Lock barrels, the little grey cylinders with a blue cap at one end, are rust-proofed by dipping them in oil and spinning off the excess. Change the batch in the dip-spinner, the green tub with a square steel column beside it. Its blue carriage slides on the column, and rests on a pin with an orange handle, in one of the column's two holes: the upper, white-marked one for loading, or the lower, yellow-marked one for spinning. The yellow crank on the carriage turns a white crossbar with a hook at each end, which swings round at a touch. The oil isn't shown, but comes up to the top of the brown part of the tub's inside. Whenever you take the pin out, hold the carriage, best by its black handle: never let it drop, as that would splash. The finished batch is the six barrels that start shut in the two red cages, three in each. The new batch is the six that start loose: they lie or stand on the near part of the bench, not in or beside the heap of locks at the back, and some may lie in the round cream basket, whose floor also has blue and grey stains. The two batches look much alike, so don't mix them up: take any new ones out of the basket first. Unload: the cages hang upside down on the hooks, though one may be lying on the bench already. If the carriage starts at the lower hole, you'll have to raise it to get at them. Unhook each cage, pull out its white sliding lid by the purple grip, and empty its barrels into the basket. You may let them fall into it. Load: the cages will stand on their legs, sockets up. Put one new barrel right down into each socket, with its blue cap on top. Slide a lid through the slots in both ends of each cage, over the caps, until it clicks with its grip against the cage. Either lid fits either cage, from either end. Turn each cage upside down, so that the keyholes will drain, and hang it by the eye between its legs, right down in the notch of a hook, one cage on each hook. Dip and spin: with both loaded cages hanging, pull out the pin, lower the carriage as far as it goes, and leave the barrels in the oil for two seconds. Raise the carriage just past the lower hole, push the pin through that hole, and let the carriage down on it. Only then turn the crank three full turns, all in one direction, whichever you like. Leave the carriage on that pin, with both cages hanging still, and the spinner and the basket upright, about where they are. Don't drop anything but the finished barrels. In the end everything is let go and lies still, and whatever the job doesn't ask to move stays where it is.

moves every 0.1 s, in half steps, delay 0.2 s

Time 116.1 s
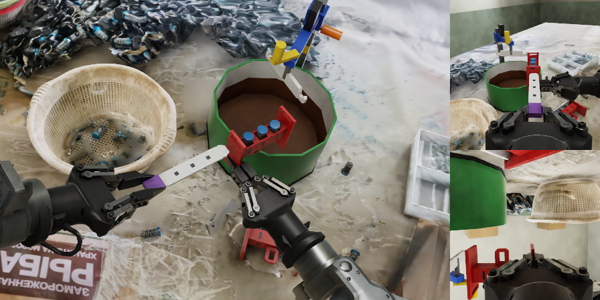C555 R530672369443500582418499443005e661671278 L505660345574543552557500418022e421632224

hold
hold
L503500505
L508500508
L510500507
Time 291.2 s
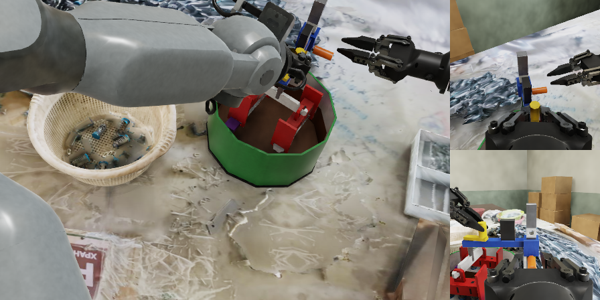C555 R582666430410519539540499592030e668638310 L561661414548557567582499442017e461575320

L506502471
L503502468
L499502466
L497502472
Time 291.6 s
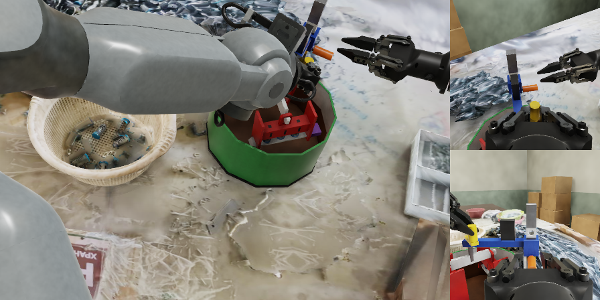C555 R582666430410519539540499592030e668638310 L564661409548557567581499442017e461574320

L490502475
L482502476
L477502477
L475502478
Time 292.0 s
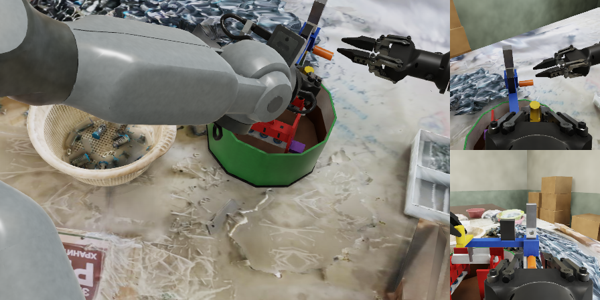C555 R582666430410519539540499592030e668638310 L563661403548557567581499442017e458574318

L476502481
L474502491
L472502496
L469502500
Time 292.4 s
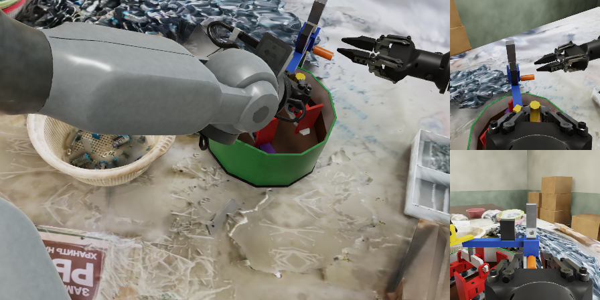C555 R582666430410519539540499592030e668638310 L559661399548557566581499442017e454573315

L464502502
L465502505
L470502512
L476502520
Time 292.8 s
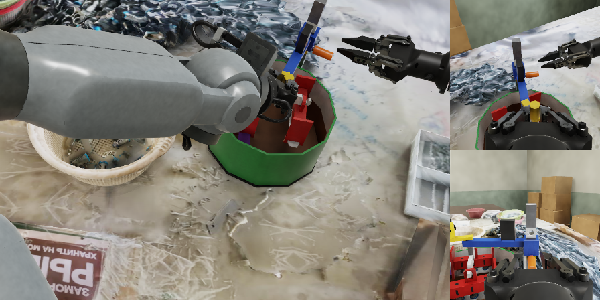C555 R582666430410519539540499592030e668638310 L554661399549557566581499442017e450573312

L475502524
L471502531
L474502528
L486502527
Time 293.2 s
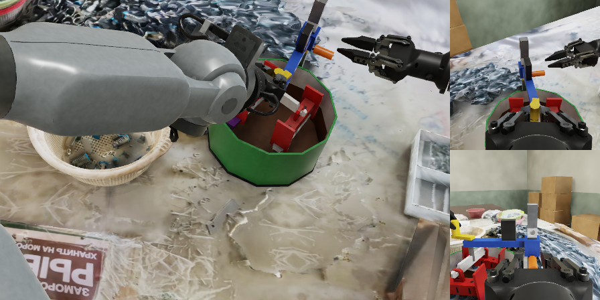C555 R582666430410519539540499592030e668638310 L550661402549557566581498441017e449573311

L494502529
L499502533
L502502532
L503502528
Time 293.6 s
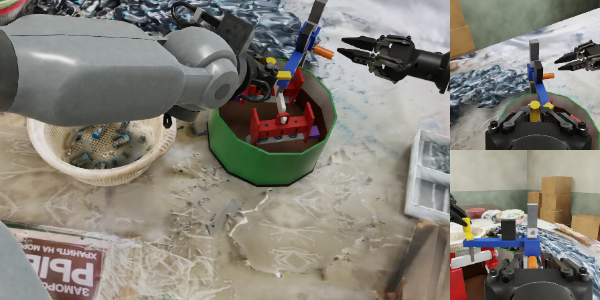C555 R582666430410519539540499592030e668638310 L548661408548557567582499442017e450574312

L511502522
L517502519
L522502519
L524502517
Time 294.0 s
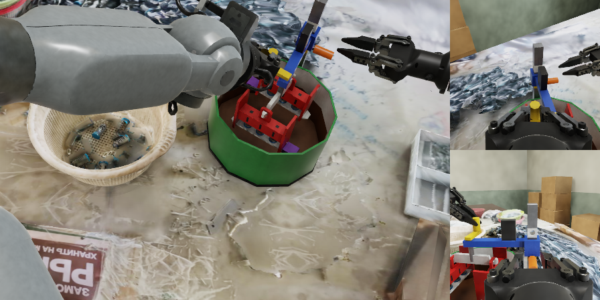C555 R582666430410519539540499592030e668638310 L549661413548557567582499442017e453574315

L523502515
L526502505
L526502497
L529502493
